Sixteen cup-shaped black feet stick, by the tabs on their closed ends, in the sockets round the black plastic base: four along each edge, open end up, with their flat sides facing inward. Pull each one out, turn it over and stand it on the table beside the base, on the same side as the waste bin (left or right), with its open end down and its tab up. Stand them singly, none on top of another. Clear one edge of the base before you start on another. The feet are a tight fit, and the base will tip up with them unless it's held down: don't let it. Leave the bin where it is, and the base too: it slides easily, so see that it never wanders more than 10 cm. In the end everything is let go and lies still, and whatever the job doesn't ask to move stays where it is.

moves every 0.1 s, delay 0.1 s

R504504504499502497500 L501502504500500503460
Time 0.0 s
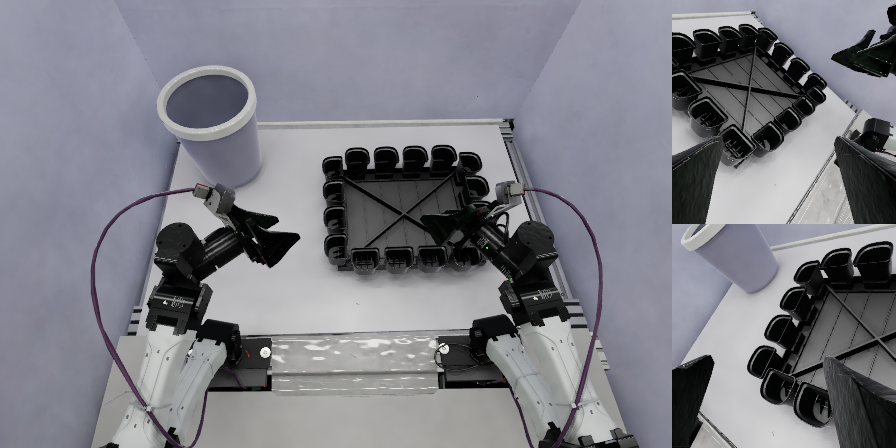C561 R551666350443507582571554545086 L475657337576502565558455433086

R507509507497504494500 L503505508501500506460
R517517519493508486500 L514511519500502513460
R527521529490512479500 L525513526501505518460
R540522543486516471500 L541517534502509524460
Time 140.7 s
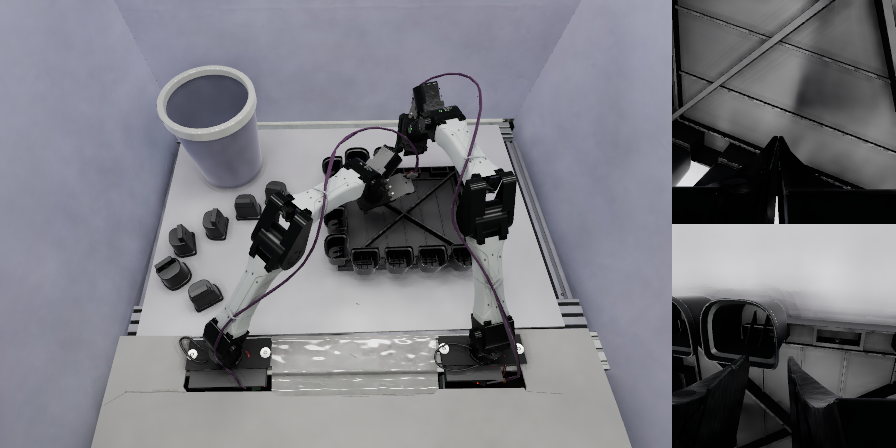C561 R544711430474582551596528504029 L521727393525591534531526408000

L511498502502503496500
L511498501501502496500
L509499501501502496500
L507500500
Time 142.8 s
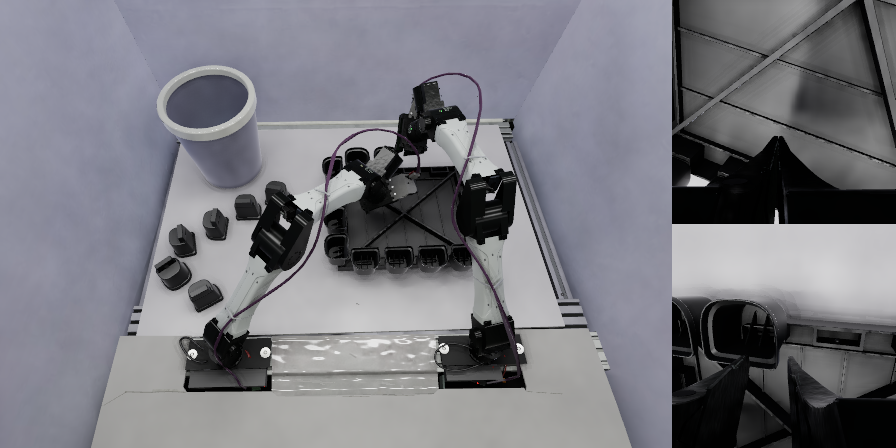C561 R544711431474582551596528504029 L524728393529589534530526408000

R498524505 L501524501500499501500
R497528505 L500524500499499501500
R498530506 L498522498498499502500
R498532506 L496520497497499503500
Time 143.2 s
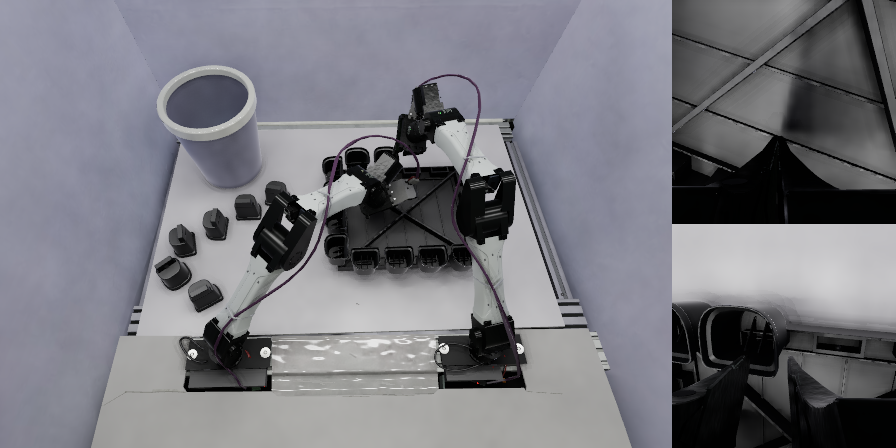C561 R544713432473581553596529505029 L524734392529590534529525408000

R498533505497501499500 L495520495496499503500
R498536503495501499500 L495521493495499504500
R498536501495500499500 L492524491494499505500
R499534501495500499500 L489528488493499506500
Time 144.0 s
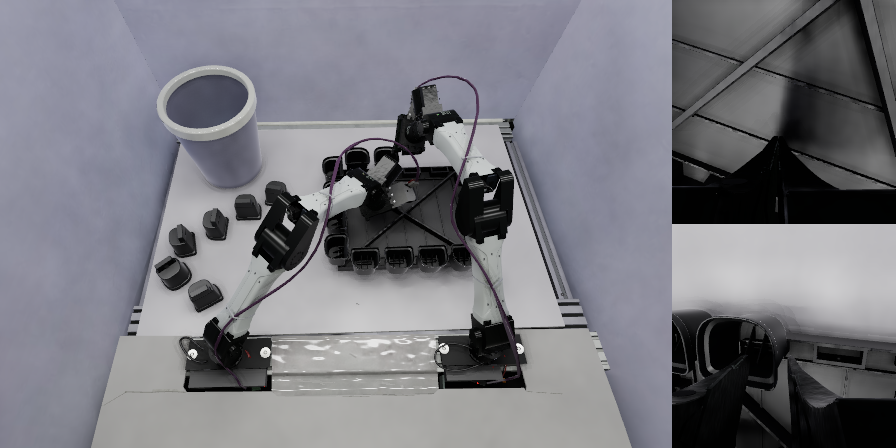C561 R543714434473580554596529506029 L524736392528590533528525407000

R499527499495500499500 L435611422461498529500
R499518499497500499500 L421629403453498535500
R498505499 L422625405454498534500
R498497500 L424620406455497533500
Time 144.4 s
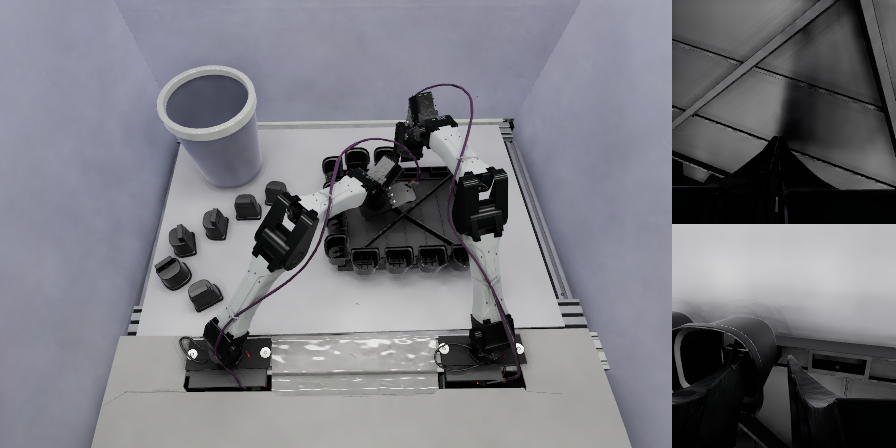C561 R544722433474582550596528504029 L524736392528590533528525407000

R499495500 L424620407455497533500
R500496500 L424620407455498533500
R501496500 L424620407455498533500
R501495500 L424620407455498533500
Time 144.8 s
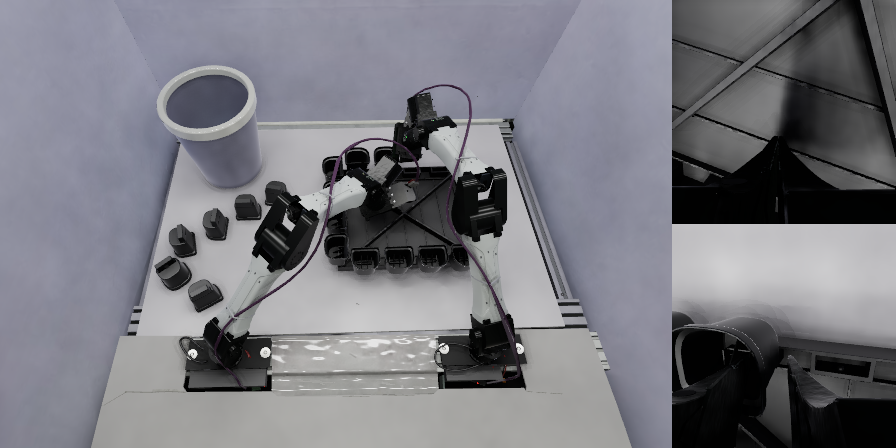C561 R543723433474582550596528505029 L524736392528590533528525407000

R501495500 L424620407455497533500
R501495500 L424620407455497533500
R501495500 L424620407455498533500
R501494500 L424620407455498533500
R501495500 L424620407455498533500
R501494501 L424620407455497533500
R500494501 L424620407455498533500
R500494501 L424620407455497533500
R500494501 L424620407455497533500
R500494501 L424620407455498533500
R500494501 L424620407455497533500
R500495501 L424620407455498533500
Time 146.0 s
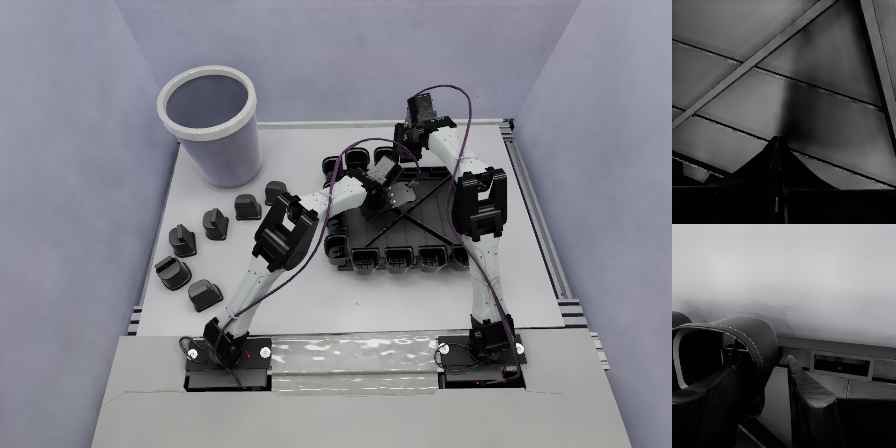C561 R543723433474583550596528504029 L524736392528590533528525407000

R500497501 L424620407455497533500
L424620407455497533500
L424620407455498533500
L424620407455497533500
R501500501500501500481 L424620407455497533500
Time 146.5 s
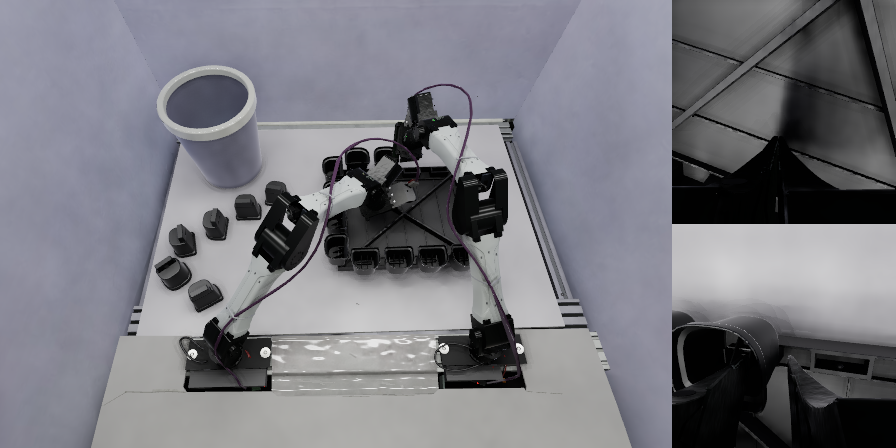C561 R543722433474582551596528504029 L524736392528590533528525407000

R500500501500501500481 L424620407455497533500
R500500500500500500483 L424620407455498533500
R500499500 L424620407455498533500
R501499500500500500491 L424620407455497533500
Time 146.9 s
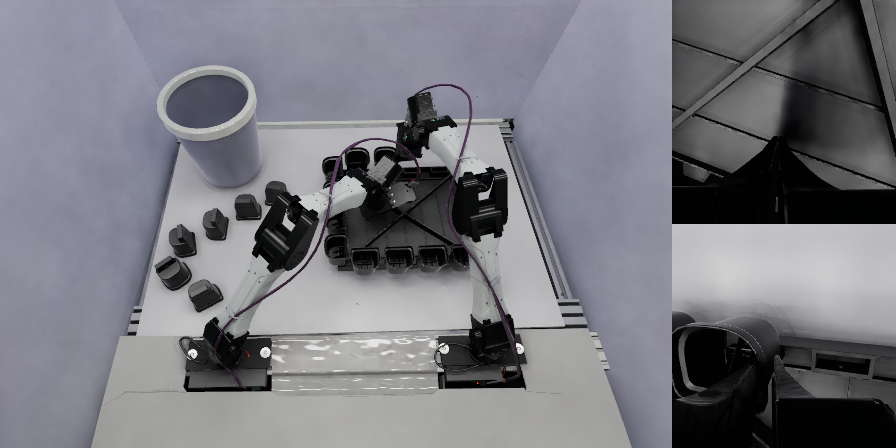C561 R543722433474582551596528504008 L524736392528590533528525407000

R500500500500500500494 L424620407455497533500
R500500500500500500495 L424620407455497533500
R500500500500500500495 L424620407455498533500
R500499500500500501495 L424620407455498533500
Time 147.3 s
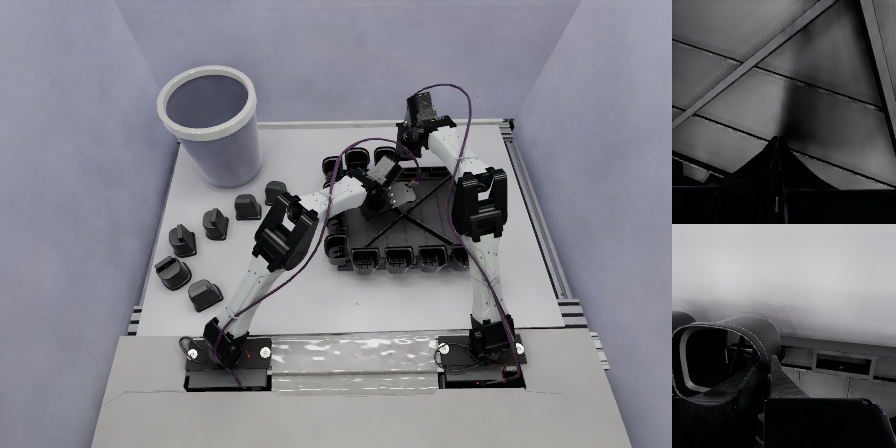C561 R543722433474582551596528505006 L524736392528590533528525407000

L424620407455498533500
L424620407455497533500
R496487505503500503495 L424620407455497533500
R492475510507500505495 L424620407455498533500
R486445519515499509495 L424620407455498533500
R480416527524498513495 L424620407455497533500
R479397530527498516495 L424620407455497533500
R476379531531497518495 L424620407455497533500
R476370530532497518495 L424620407455497533500
R475363528532497518495 L424620407455498533500
R476367528532497518495 L424620407455498533500
R477378528531497517496 L424620407455497533500
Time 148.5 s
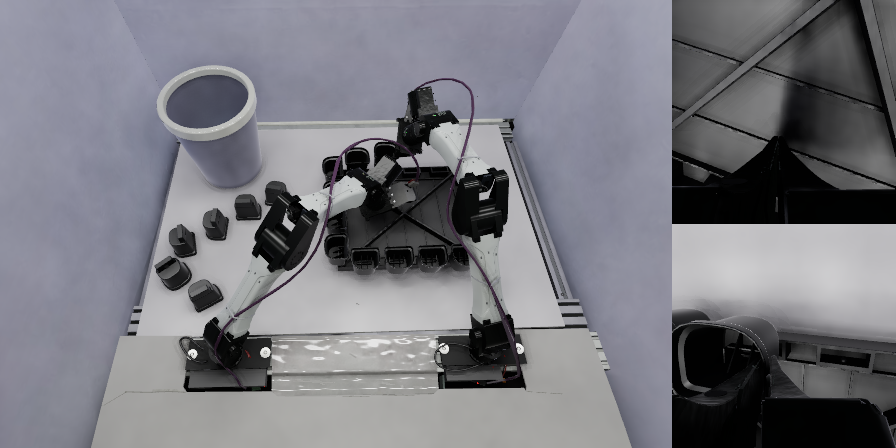C561 R542717433473582551596528505005 L524736392528590533528525407000

R487428512519497510496 L424620407455497533500
R493487505505497504496 L424620407455497533500
R495522504497497501496 L424620407455498533500
R496528504495498500496 L424620407455497533500
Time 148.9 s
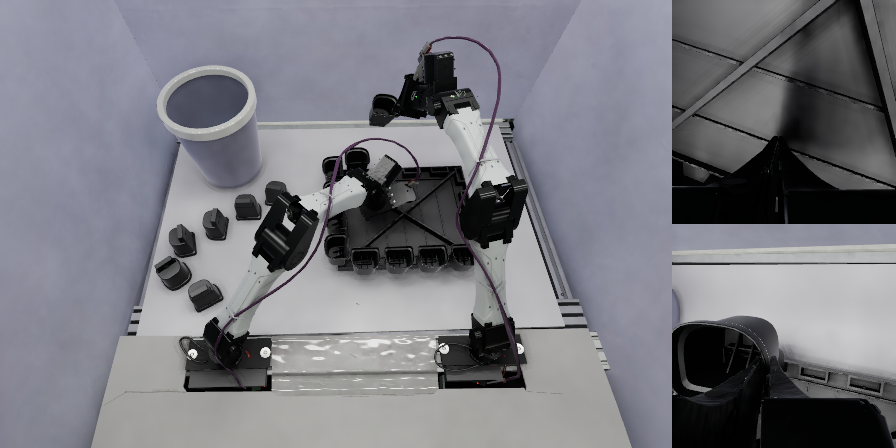C561 R537679440462556574590539517005 L524736392528590533528525407000

R497528504495498500496 L424620407455497533500
R498525504496499500496 L424620407455498533500
R499515503 L424620407455498533500
R500502502 L424620407455497533500
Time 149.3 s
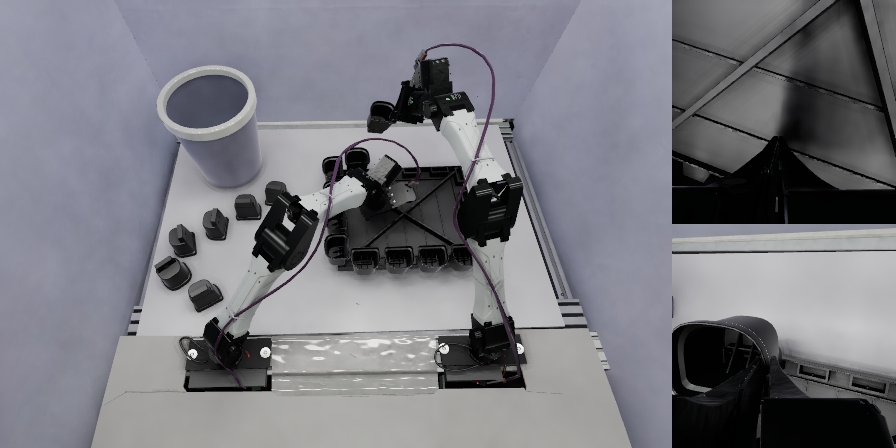C561 R536687441461560570590540516005 L524736392528590533528525407000

R500491503503500500496 L424620407455497533500
R500490502503500500496 L424620407455497533500
R501491501 L424620407455497533500
R501492501 L424620407455497533500
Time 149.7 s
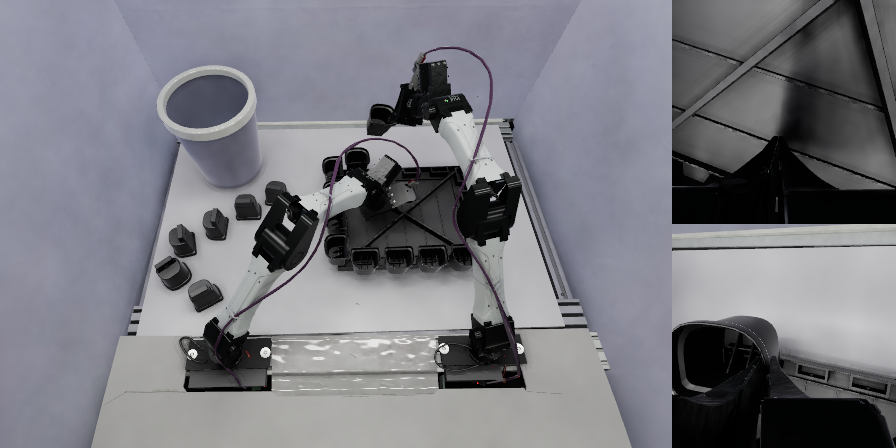C561 R536688441460560569590541516005 L524736392528590533528525407000

R501492501 L424620407455497533500
R501492501 L424620407455497533500
R501492501 L424620407455497533500
R501493501 L424620407455497533500
R501497500 L424620407455497533500
L424620407455497533500
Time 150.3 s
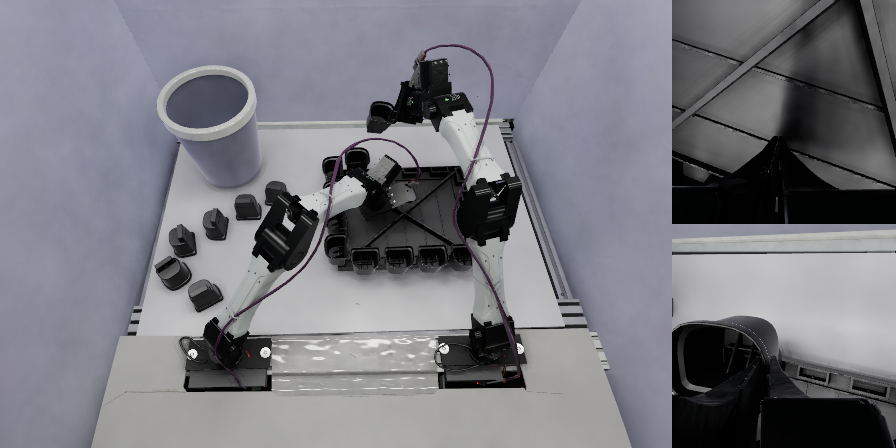C561 R536686441460559570590541517005 L524736392528590533528525407000

R501502499 L424620407455497533500
R501502499 L424620407455497533500
R501502499 L424620407455497533500
R501502499 L424620407455498533500
R501502499 L424620407455498533500
R501501497 L439602425464498527500
R501501496498500500496 L454584444472498521500
R499498488493499503496 L467563461480499515500
R497495479489499506496 L481541478487499509500
R495496466481499511496 L490517491494499505500
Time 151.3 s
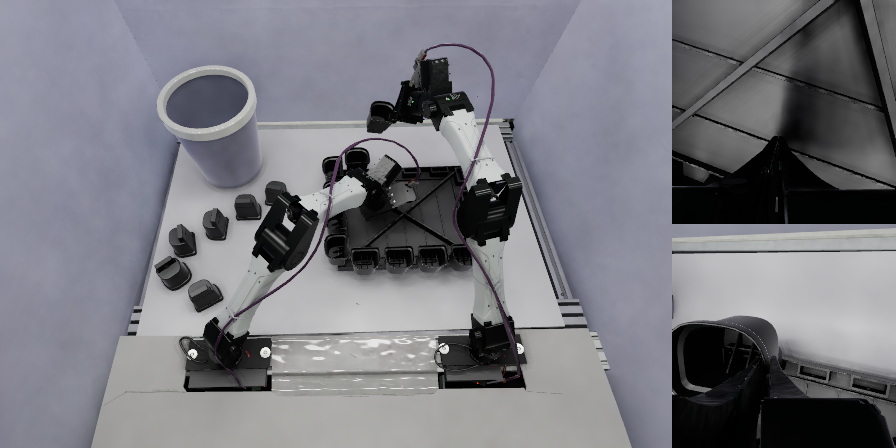C561 R536685440460559570590541517005 L524736392528590533528525407000

R494505456473500516496 L499491502501499500500
R494511448467501519496 L494477498
R494510444464502520496 L490462495
R492506443464503521496 L482438491501500501500
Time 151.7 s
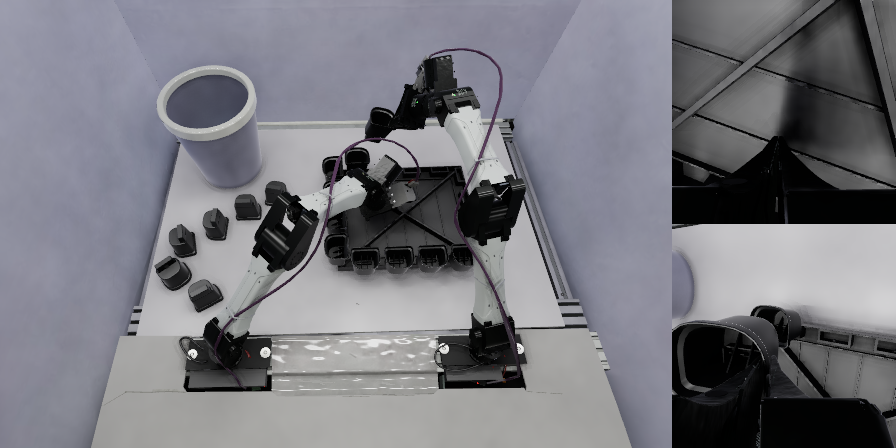C561 R535686431453567557584553507005 L524735392528590533528525407000

R490503442463504521496 L476414489502500500500
R488500441462505520496 L472394492511505495540
R487497440461506520496 L469387494518509492540
R486495441461507519496 L463396490526515490540
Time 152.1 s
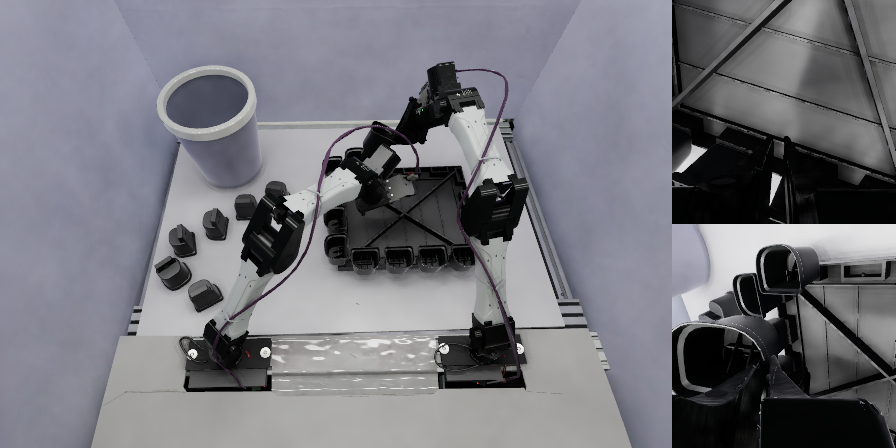C561 R533689419444574537575565484005 L519717387529590533525526407023

R487495441460507519496 L460410488531520490538
R486492442460508518496 L463429487536525489534
R486490443460509518496 L470435489540528487520
R486488444460510517496 L477441491544531485500
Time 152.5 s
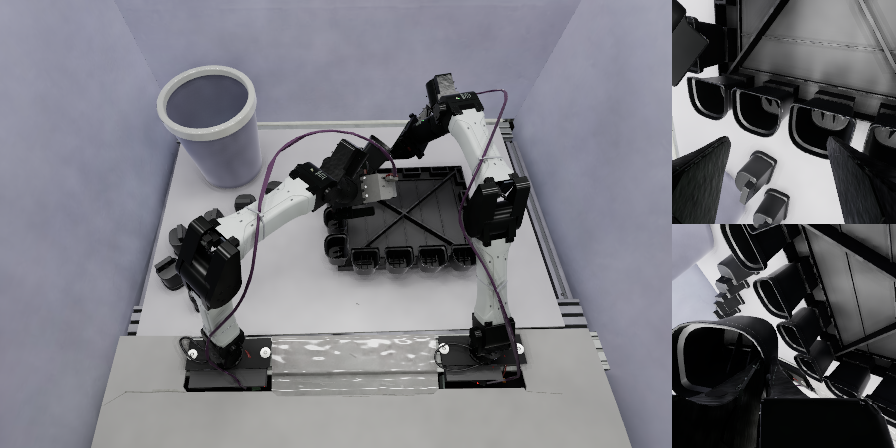C561 R530691406436575515564564457005 L505694378543577547511547413075

R485486445459510516496 L483442492548533484500
R484484447459511516496 L490446492551534483500
R483484448458511515496 L495450491553535483500
R482484447457511514496 L502456493552533484500
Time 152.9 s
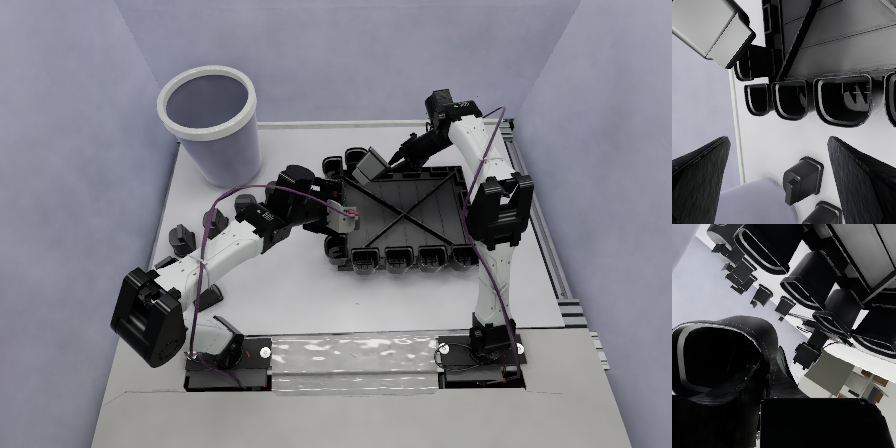C561 R527692394428570498552551431005 L495686371566551555495576435076

R481482449457511514496 L506460493552532484500
R481482450458511513496 L516467497548528486500
R479481451459510512496 L522474500544525487500
R481482457465508510496 L532482505534520490500
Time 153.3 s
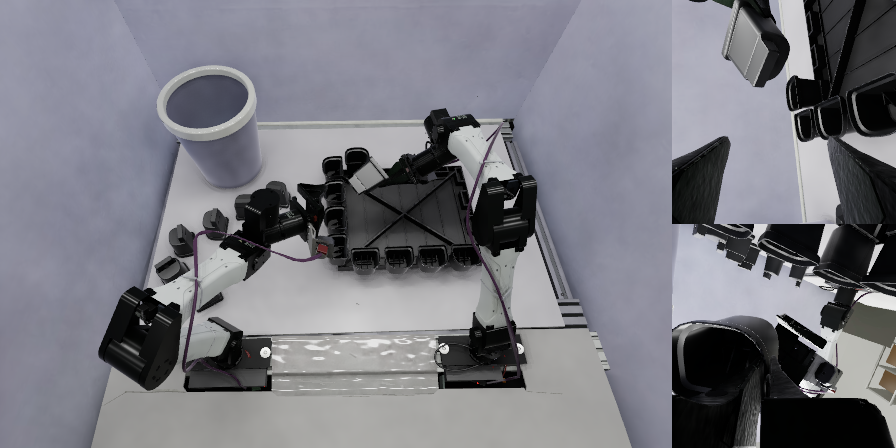C561 R525692383422561484539527412005 L494685369585523548491595470076

R484483464470507509496 L535491509526516492500
R489484474478505507496 L529489508518511494500
R492486480483503506496 L524486505514508495500
R494487485488502505496 L518479504511505495500
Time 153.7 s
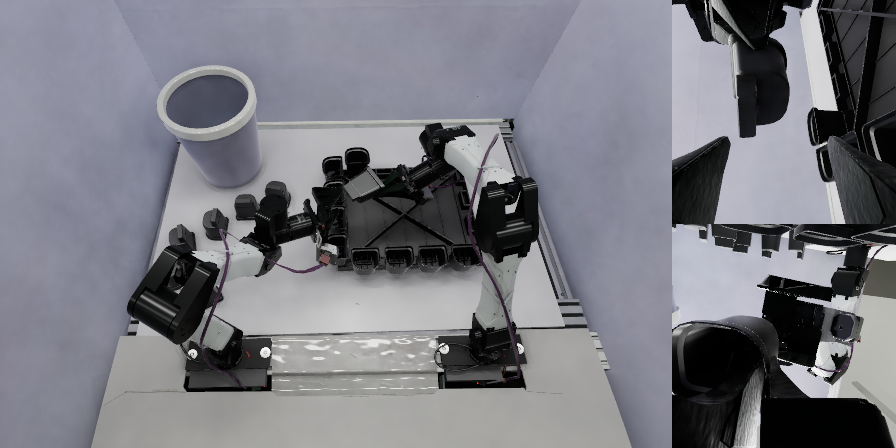C561 R522691376419554477533510406005 L502690372591513539491599487076

R494488485490501504496 L514475506509502495500
R495489485490501504496 L516478510507501496500
R495489485491500504496 L518482512506500496500
R495490487493500504496 L520485514505499497500
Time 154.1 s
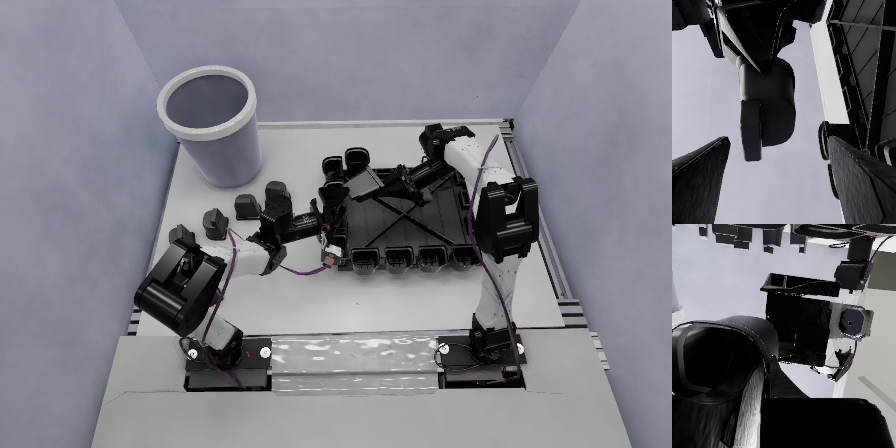C561 R521690375418551476531506405005 L507688371593509534493599493076

R497492491494500503496 L519487515504498497500
R499496494496500501496 L515486515504497497500
R500498497 L512486515504497497500
L507488514503497497500
